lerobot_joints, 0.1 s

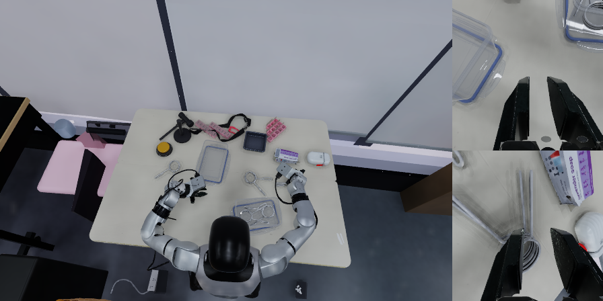R joints -73 -57 67 36 21 35 36, 417 -280 74, 54 -6 -84, 71 -51 49, 26. L joints -38 62 -18 -11 -26 44 -63, 295 122 103, 22 -67 -70, -95 -32 2, 18. Camera -98 10 1175, 49 3 -87, 6 -100 1
{"right_j1.pos": -72.5, "right_j2.pos": -57.4, "right_j3.pos": 66.5, "right_j4.pos": 35.9, "right_j5.pos": 21.4, "right_j6.pos": 34.9, "right_j7.pos": 36.3, "right_grip.pos": 32, "left_j1.pos": -38.2, "left_j2.pos": 61.5, "left_j3.pos": -18.3, "left_j4.pos": -10.9, "left_j5.pos": -26.4, "left_j6.pos": 44.3, "left_j7.pos": -63.2, "left_grip.pos": 22}

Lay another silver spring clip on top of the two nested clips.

{"right_j1.pos": -71.7, "right_j2.pos": -54.6, "right_j3.pos": 65.9, "right_j4.pos": 41.7, "right_j5.pos": 21.4, "right_j6.pos": 30.2, "right_j7.pos": 35.4, "right_grip.pos": 33, "left_j1.pos": -38.2, "left_j2.pos": 61.5, "left_j3.pos": -18.3, "left_j4.pos": -10.9, "left_j5.pos": -26.4, "left_j6.pos": 44.3, "left_j7.pos": -63.2, "left_grip.pos": 22}
